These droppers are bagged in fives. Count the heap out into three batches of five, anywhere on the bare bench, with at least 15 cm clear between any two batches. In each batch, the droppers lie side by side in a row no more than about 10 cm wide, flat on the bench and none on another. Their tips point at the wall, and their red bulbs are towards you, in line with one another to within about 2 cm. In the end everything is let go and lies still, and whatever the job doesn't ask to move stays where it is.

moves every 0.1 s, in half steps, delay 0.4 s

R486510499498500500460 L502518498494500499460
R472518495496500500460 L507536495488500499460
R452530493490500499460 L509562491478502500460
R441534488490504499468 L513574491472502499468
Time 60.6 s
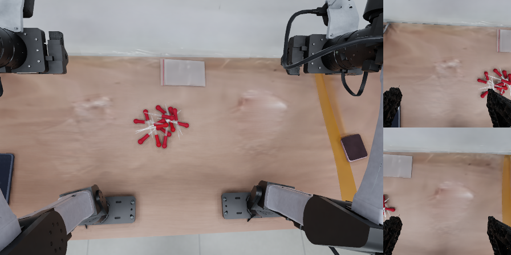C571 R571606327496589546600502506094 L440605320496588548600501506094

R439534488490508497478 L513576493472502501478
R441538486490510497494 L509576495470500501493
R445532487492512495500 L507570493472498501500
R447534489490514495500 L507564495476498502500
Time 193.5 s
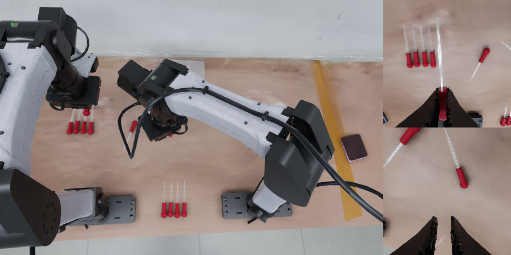C571 R497658302497600495584505554017 L450645313500600503600500497009

R513484527505490492500 L487484493496494500490
R511484529505490492500 L489484493496494500491
R511484529505490492500 L487484493498494500504
R511486527505490492500 L489484493498494500500
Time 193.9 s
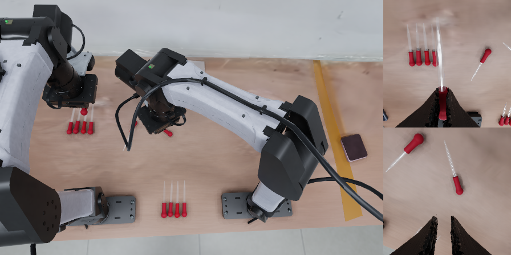C571 R496656305498600496581504558017 L449644313500600503600500500009

R512490521505492492500 L489486493
R514492517505494492500 L491486493498496500490
R515494515505496492500 L491486493
R513494515505496492500 L491486493498496500504
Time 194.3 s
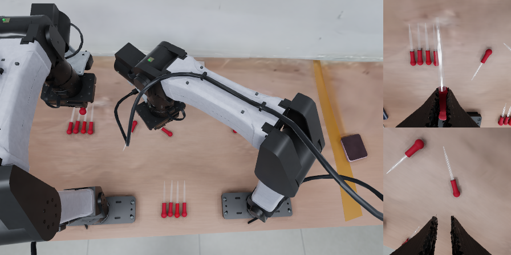C571 R495655307498600497580504561017 L448644313500600503600500501009

R513494515505496492500 L493488493
R513494515505496492500 L497494494
R511496513503498494500 L501498494498500500490
R509498509
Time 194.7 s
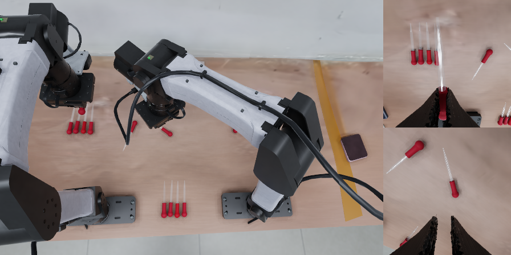C571 R495654308498600497579504561017 L448643313500600503600500502009

R506500505 L500498500500500500504
hold
hold
L500500502500500500490
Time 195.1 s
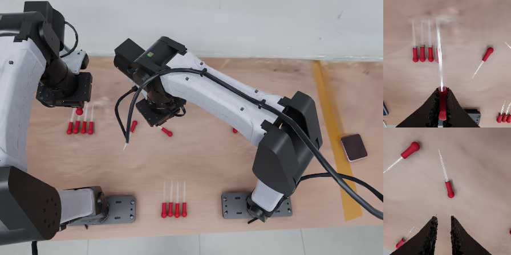C571 R497654310501600498578501562017 L447642312500600502600500503009

hold
R498516500500492502500 L500520502500502500504
R498532500502484502500 L500540500498504500500
R498552500502478502500 L500566502496506502500
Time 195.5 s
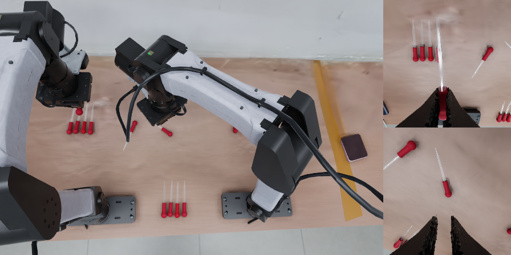C571 R497654310501600498578500563017 L447642312500600502600500503009

R498568500502474502500 L500586504498506502490
R494570503504472504500 L497594514500508502491
R489572507505472507500 L496594520504510500504
R487574509505472507500 L496592524506510501500
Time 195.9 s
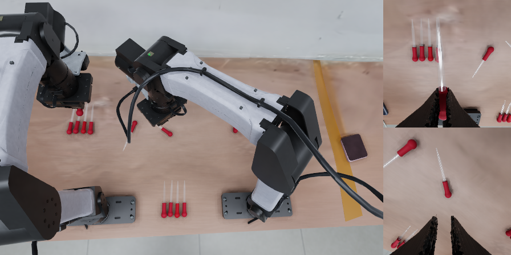C571 R498656309502600498575500567017 L447645311500600500600500503009

R487576509505472507500 L496592522506510501500
R487572509503478506500 L496590520508510503490
R489570505504486504500 L496590518508510503491
R489548505504492504500 L496580516508510503504
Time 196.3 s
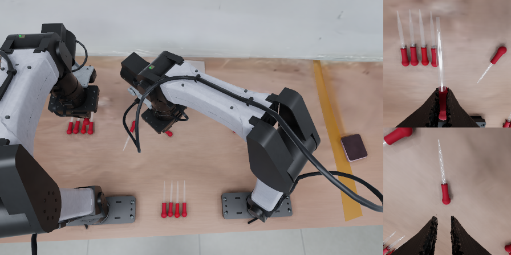C571 R499666309503600497566500576017 L448658311501600495600499501009

R489528505503496506500 L495570514506508503500
R491514505503498506500 L495548514508506503500
R494510501 L495530510506506503490
R496512498 L495518508506506503491
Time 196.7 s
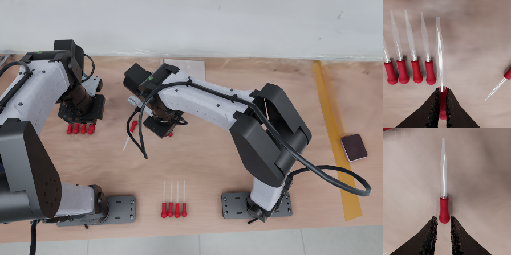C571 R499676309504600497559500581017 L448671311501600495600499499009

R498510498 L496516502504506502504
R496518498 L496516500
R494522499 L496516498
R494526499 L496518498500504502490
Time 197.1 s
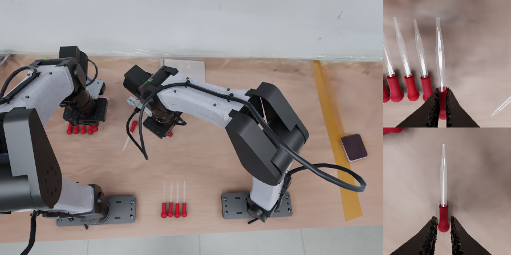C571 R498677310502600498558500581017 L448675313501600497600499498009

R496530500 L496520500
R498524498500500500489 L496524500500500502504
R496516498500500500489 L496524500
R498500498500500500494 L498518500500500502514
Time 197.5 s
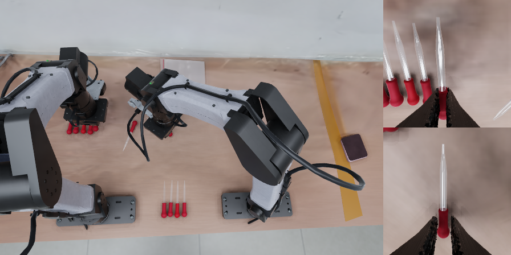C571 R498679310501600499558500581017 L448676313501600498600499496009

R500488498 L498512502500500502509
R502466498 L498498502502500502505
R506446499 L498488500
R522426502498512500500 L498476500
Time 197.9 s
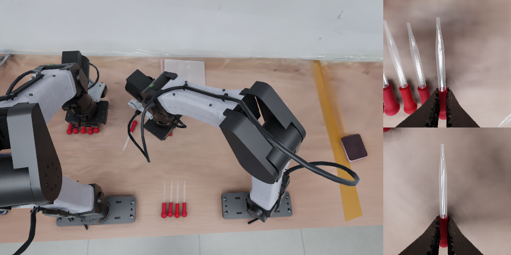C571 R498681310501600499558500581009 L447680313501600497600499496013

R534410503500522502500 L498464502
R558416506502532502500 L500444504
R574428507502540504500 L501426506
R584440502502544502500 L514420505
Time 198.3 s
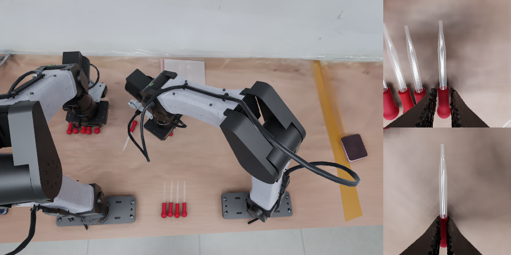C571 R498679310503600498558500581008 L447680313501600498600499496018

R591448495498546498500 L526422497
R585444492498546498500 L544436486
R579436494498546500500 L558448481500498500500
R581434492498546500500 L562450480
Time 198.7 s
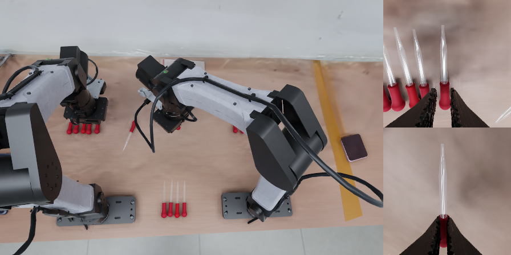C571 R507670313500600500570500571008 L447674315501600499600499496018

R581434490498548500500 L560446482502494500500
R582436486498546498500 L560442484504492500500
R580436486496546498500 L557440487504492500500
R580434486496546498500 L557438487504492500500
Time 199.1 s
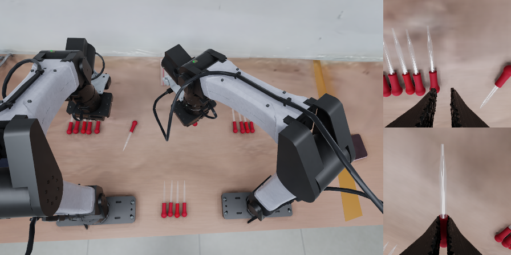C571 R519663315500600500584500554008 L454668314500600498600500493018

R575434489498544500500 L553440487504490500500
R553440491502534500500 L540450486502490500500
R543442490502528500500 L532454485502490498500
R535446489502524500500 L526458484502492498500
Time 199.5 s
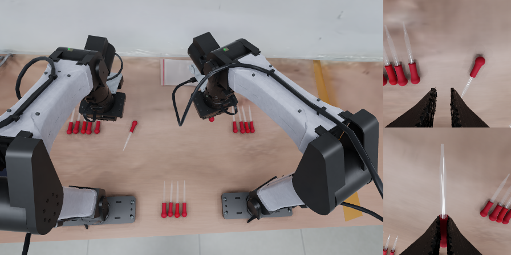C571 R532657316501600498594500534008 L463663313500600499600500493018

R535448493502524500500 L527458487504494498500
R535450493504524500500 L529458489504496498500
R527454493504520500500 L523462490504496498500
R521458490504516500500 L519464492504496498500
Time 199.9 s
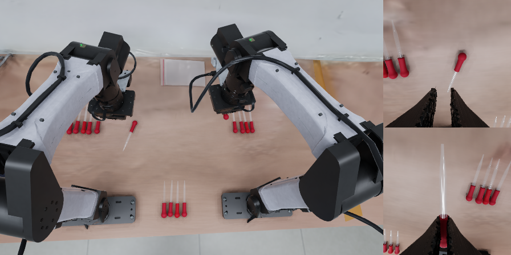C571 R539652316501600496598500521008 L468660312500600499600500495018

R519458492504514500500 L517466492
R521458492506514501500 L517466492
R521458492506514501500 L517466492
R521458492506514501500 L517466492
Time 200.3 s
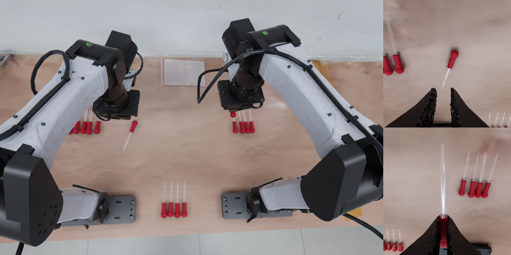C571 R543649317501600496599500513008 L471658311500600500600500495018

R515462491506512501500 L515468491
R511466493506510501500 L513468493
R507468491506508501500 L509472493
R505468492506508501500 L509472493
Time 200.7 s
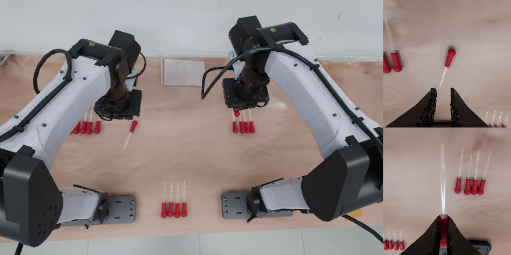C571 R546648317501600496600500509008 L472657311500600500600500495018

R505468492506508501500 L509472493
R505468492506508501500 L509472493
R505474492506506501500 L507476495
R505484494 L503484494
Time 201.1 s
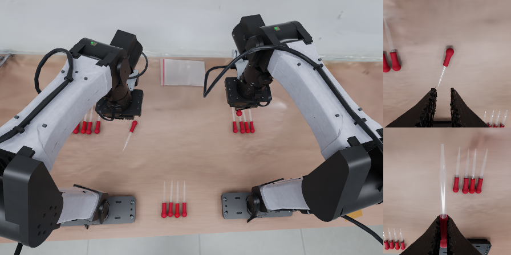C571 R546647317501600495600500507008 L473656311500600500600500495018

R504496496 L500496496
hold
hold
hold
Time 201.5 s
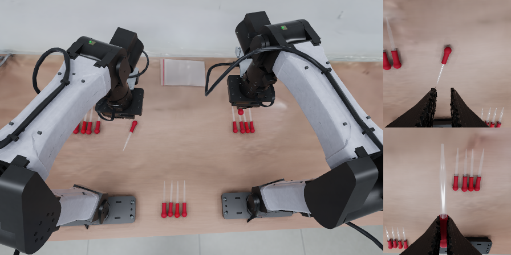C571 R547643316500600499600500505008 L473653311500600502600500496018

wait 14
R498522500 L502518502500508500500
R498542500502500500500 L500536502500516500500
R498566498 L500558500500524500500
R498578496504500500500 L498574498498528502500
R496578504508502501500 L498580500498530502500
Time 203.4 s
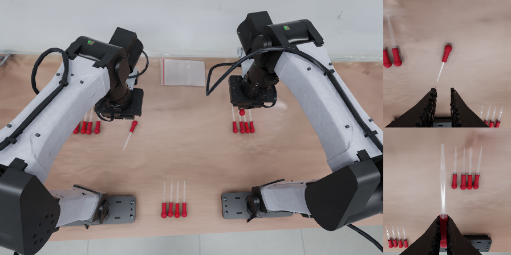C571 R547643316500600499600500504008 L473653310500600502600500496018

R495578510512502503500 L499580506500530500500
R494574516512504503500 L499578508502532498500
R492576517512502503500 L499576508504532498500
R492576517510504503500 L499570508504524498500
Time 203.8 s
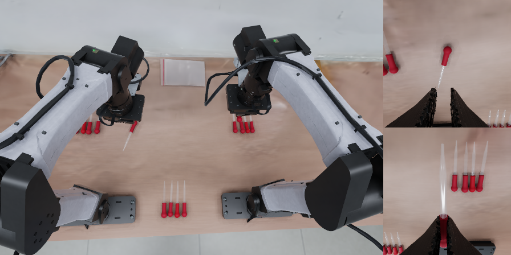C571 R548655314501600496600499504008 L473661309500600500599500486018

R493582515508504503500 L497564508502514500500
R493576511506504503500 L497544508502508500500
R493564509504502502500 L497528506
R493540509 L496518502
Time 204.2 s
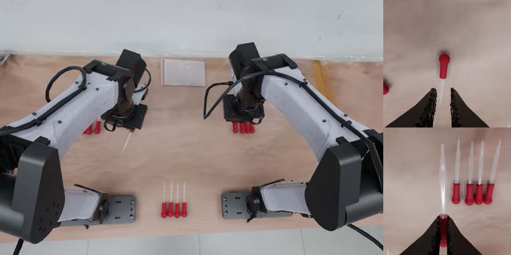C571 R548666314501600499600499503008 L473671309500600501596500472018

R493524505 L494516495
R496514500 L493516491
R497514494 L491516489
R497514490 L493522491
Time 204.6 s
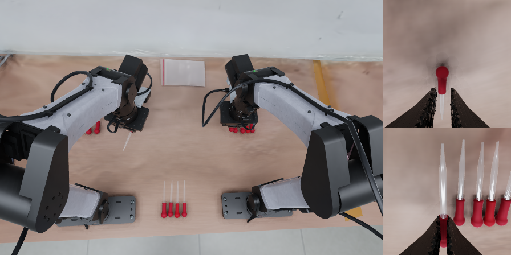C571 R548676315501600500600499503008 L474675311501600503595500470018

R497512488 L496526498
R499518490 L498528500
R496520496 L498528504
R496522500 L498520504502500500488
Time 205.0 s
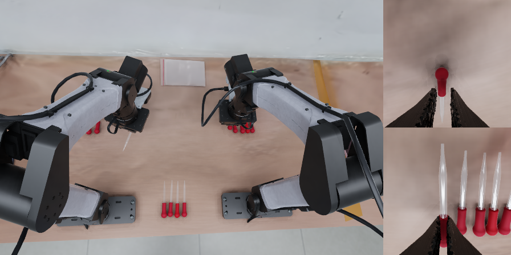C571 R548676317500600502600500502008 L474677310501600502595500469018

R494522501 L498514504502500500488
R494516501502500500510 L500498502500500500494
R494510501502500500510 L500486500
R494494503502500502507 L498468500
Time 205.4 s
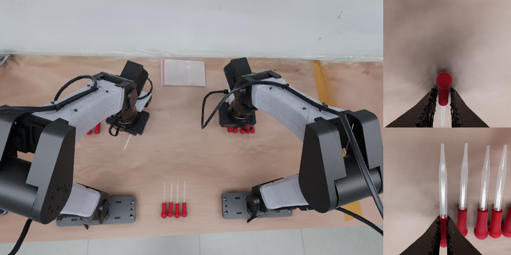C571 R548679316501600500600499502008 L473681310500600501595501468012

R496482504 L496448504
R495468506 L487424505502494500500
R495454508 L482408504502490498500
R495432510 L466402503502484500500
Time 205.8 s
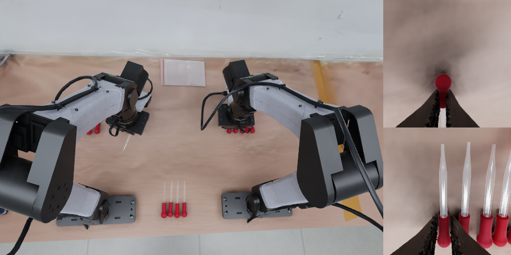C571 R548681316501600501600499502017 L473680310500600501595501468009

R495416508500498502500 L456406498498480500500
R498406502 L447414491496478500500
R500402496 L443418488494478499500
R503404490496496500506 L441420488496478500500
